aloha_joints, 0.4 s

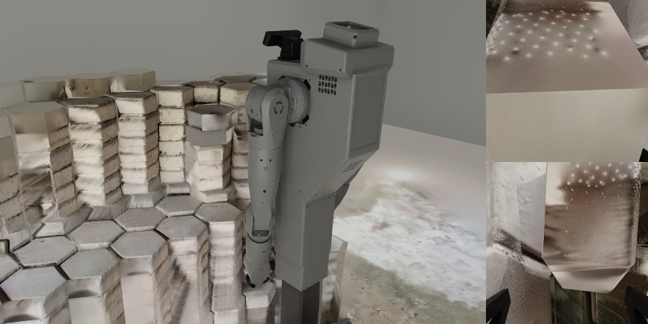R joints -15 -34 86 44 41 22 -31, 317 -184 639, 39 71 -59, 59 30 75, 89. L joints 1 1 -39 -23 -71 -22 -38, 314 -19 619, 67 -60 -42, -60 -12 -79, 78. Camera -1037 1148 1836, 73 -59 -34, -63 -78 0
[0.012, 0.026, -0.674, -0.399, -1.234, -0.382, -0.658, 0.86, -0.265, -0.591, 1.495, 0.771, 0.724, 0.386, -0.533, 0.99]

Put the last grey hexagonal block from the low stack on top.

[0.012, 0.026, -0.674, -0.399, -1.234, -0.382, -0.658, 0.43, -0.302, -0.501, 1.515, 0.634, 0.772, 0.475, -0.622, 1.00]
